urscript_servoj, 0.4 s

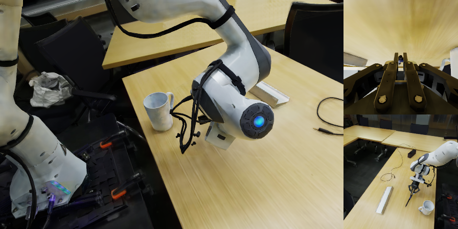R joints 2 37 -24 -121 75 110 22, 522 -18 51, 16 77 -61, -98 18 -2, 10. Camera 255 -492 556, 19 72 -66, 90 -40 -18
servoj([0.0334, 0.6533, -0.4189, -2.1035, 1.3048, 1.9142, 0.3847])
rq_move(227)

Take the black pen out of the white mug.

servoj([0.0114, 0.7310, -0.4017, -2.0632, 1.3273, 1.9042, 0.3739])
rq_move(255)
